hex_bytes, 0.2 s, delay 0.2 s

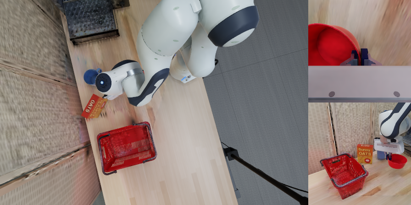R -125 900 135, 18 98 9, -84 20 -50, 4. Camera 1054, 0 100 6, 100 0 0

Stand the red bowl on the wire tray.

55E8447C1800800800FFF
